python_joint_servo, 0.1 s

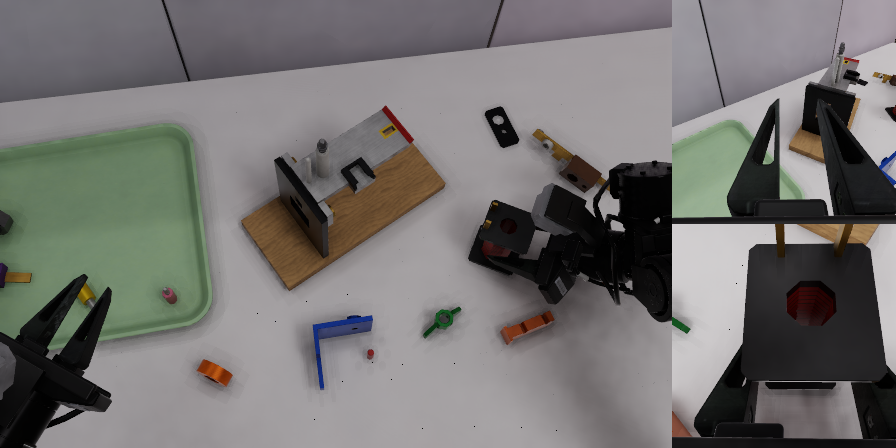R joints 3 109 -44 -14 45 -42, 355 -194 35, 43 74 -51, 86 -51 -1, 47. L joints -2 65 -27 -40 -33 -1, 283 229 257, 82 -58 0, -58 -82 0, 22. Camera 71 47 912, 36 -5 -93, -14 -99 0
right.servo_j([0.059, 1.896, -0.763, -0.248, 0.782, -0.734])
right.gripper.move(0.047)
left.servo_j([-0.028, 1.137, -0.476, -0.704, -0.569, -0.014])
left.gripper.move(0.022)

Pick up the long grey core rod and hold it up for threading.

right.servo_j([0.037, 1.871, -0.773, -0.191, 0.799, -0.763])
right.gripper.move(0.048)
